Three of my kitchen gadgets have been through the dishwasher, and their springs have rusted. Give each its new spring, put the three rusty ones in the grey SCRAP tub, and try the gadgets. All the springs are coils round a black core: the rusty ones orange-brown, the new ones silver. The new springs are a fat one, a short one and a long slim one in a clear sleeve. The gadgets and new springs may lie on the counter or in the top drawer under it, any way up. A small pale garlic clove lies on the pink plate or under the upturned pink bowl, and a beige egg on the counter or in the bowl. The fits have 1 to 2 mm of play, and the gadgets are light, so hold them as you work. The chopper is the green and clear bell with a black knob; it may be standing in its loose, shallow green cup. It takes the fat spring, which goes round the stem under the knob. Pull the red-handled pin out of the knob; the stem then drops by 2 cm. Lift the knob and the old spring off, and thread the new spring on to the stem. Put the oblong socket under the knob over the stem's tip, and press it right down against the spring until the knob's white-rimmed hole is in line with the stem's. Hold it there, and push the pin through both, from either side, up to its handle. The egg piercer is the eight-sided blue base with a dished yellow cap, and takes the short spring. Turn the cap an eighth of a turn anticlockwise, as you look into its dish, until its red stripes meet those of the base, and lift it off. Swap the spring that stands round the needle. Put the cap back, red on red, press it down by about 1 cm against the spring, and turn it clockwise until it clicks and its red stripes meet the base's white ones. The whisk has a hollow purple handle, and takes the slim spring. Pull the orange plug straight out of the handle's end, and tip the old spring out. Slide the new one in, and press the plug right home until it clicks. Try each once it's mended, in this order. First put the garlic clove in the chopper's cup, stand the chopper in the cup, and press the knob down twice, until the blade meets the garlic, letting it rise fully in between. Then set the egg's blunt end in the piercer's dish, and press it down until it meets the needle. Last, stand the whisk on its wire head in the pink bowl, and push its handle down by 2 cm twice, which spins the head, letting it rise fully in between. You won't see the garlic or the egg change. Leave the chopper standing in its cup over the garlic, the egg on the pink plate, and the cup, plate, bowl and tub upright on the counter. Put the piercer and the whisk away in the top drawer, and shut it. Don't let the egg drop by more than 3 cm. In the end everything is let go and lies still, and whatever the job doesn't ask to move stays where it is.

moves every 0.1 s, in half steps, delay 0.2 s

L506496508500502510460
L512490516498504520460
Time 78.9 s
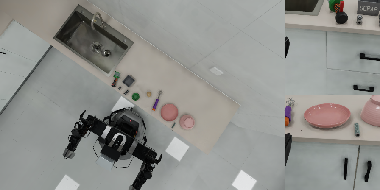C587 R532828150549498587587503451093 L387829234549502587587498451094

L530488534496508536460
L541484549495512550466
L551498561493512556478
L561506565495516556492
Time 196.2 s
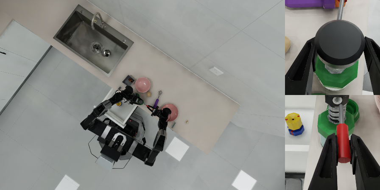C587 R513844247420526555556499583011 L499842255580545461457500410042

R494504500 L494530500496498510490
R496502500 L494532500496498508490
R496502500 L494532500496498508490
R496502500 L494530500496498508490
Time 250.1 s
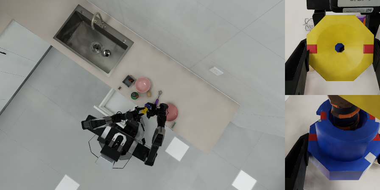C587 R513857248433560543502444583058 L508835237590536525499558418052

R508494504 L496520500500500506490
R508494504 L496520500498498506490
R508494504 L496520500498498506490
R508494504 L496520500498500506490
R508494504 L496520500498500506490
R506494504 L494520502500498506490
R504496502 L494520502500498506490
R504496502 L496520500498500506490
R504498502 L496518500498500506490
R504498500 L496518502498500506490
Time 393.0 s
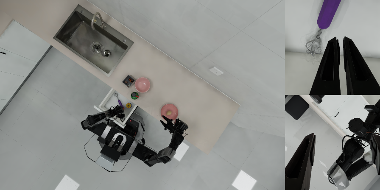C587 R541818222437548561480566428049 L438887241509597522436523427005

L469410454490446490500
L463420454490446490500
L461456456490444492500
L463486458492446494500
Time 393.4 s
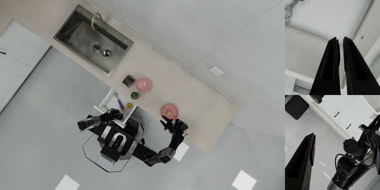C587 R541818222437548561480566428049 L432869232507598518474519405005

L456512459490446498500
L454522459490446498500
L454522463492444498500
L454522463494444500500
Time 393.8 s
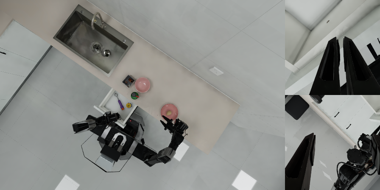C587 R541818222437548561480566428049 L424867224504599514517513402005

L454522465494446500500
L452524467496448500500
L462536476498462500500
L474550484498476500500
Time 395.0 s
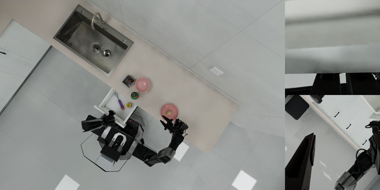C587 R541818222437548561480566428049 L413889220496599516570514430004

L565498575528490484500
L565496575530490482500
L565496575530490480500
L565494575530492476500
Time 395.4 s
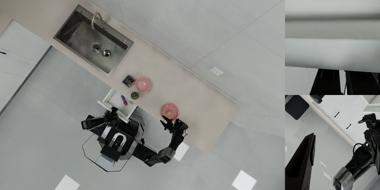C587 R541818222437548561480566428049 L422890234499594533575522438004

L565494575530492474500
L565494575528492472500
L565492575526492470500
L563492575526494468500
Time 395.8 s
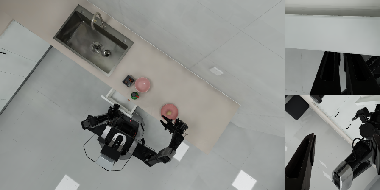C587 R541818222437548561480566428049 L432890247508586550580524446004

L561492575526494466500
L559492573524494464500
L553492567522496464500
L549492563520498462500
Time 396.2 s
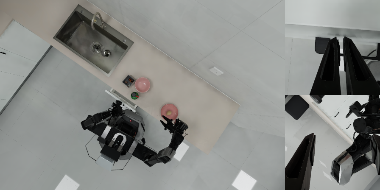C587 R541818222438548561480566428049 L443890261522574564586517451004

L541492555516498466500
L533492548514498470500
L528494538510500480500
L524494534506500488500
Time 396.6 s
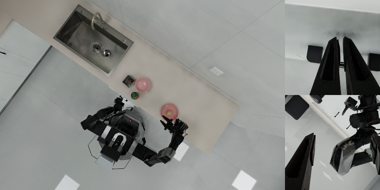C587 R541818222438548561480566428049 L451889271536559572588504453004

L520492528504498494500
L518492526
L516492520
L514492518
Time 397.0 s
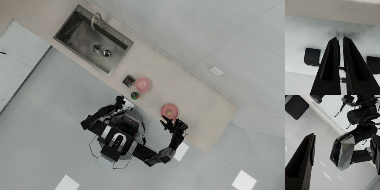C587 R541818222438548561480566428049 L455889276539555574588500453004

L512490516
L510486516504498492500
L504476504504498492500
L498468490504498492500
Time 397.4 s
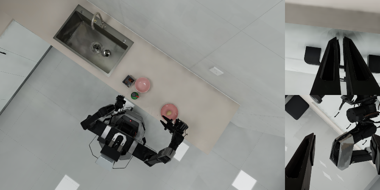C587 R541818222438548561480566428049 L455890277538557573588502453004

L484450464504500492540
L475448438502502496540
L475460442500502500532
L483470456500502500513
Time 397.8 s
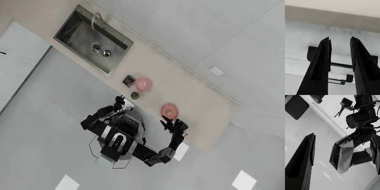C587 R541818222438548561480566428049 L453884273539553575589499454028

L492484478500500500505
L498494490
L500498496
hold
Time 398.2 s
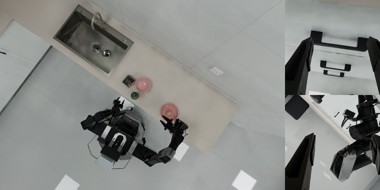C587 R541818222438548561480566428049 L450879267540553575589499454050

hold
hold
hold
hold
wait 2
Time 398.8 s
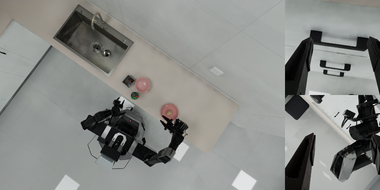C587 R541818222438548561480566428049 L450878266540553575589499454050

hold
hold
hold
hold
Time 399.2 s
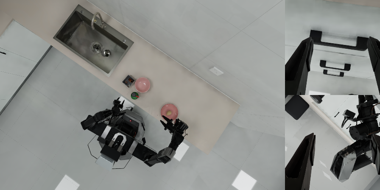C587 R541818222438548561480566428049 L450878266540553575589499454050

hold
hold
hold
hold
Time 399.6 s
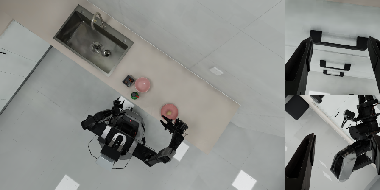C587 R541818222438548561480566428049 L450878266540553575589499454050

done
